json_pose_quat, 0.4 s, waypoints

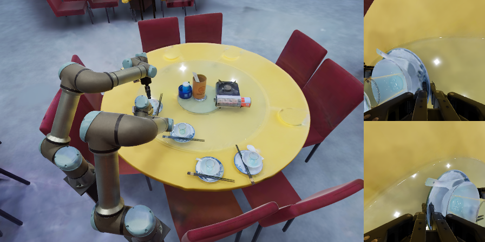R 544 205 77, 40 30 -87, 69 52 50, 7. L 656 314 77, -32 -39 -87, 54 68 -50, 8. Camera -96 -548 1127, 52 40 -76, 59 -80 -1
{"right": {"position": [0.544, 0.205, 0.077], "rotation": [0.115, 0.430, 0.865, 0.233], "gripper": 0.007}, "left": {"position": [0.656, 0.314, 0.077], "rotation": [0.088, -0.321, -0.911, 0.242], "gripper": 0.008}}

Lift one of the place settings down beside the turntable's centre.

{"right": {"position": [0.538, 0.206, 0.079], "rotation": [0.117, 0.435, 0.862, 0.233], "gripper": 0.000}, "left": {"position": [0.651, 0.314, 0.079], "rotation": [0.086, -0.318, -0.913, 0.242], "gripper": 0.000}}
